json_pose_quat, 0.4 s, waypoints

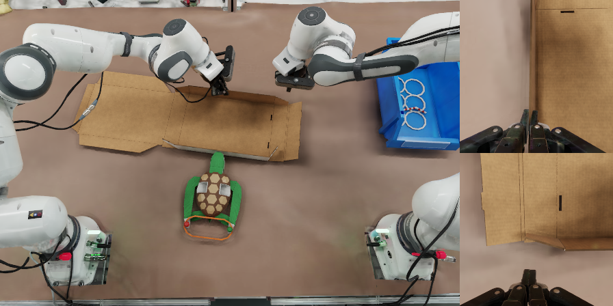R 531 -200 75, 1 -1 -100, 15 99 -1, 1. L 530 38 46, -6 -37 -93, -99 13 1, 3. Camera -96 21 1036, 36 0 -93, -1 -100 0
{"right": {"position": [0.531, -0.200, 0.075], "rotation": [0.007, 0.075, 0.997, -0.004], "gripper": 0.001}, "left": {"position": [0.530, 0.038, 0.046], "rotation": [0.146, 0.647, -0.738, 0.124], "gripper": 0.003}}

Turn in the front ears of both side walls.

{"right": {"position": [0.517, -0.192, 0.042], "rotation": [-0.003, 0.070, 0.998, 0.001], "gripper": 0.000}, "left": {"gripper": 0.000}}
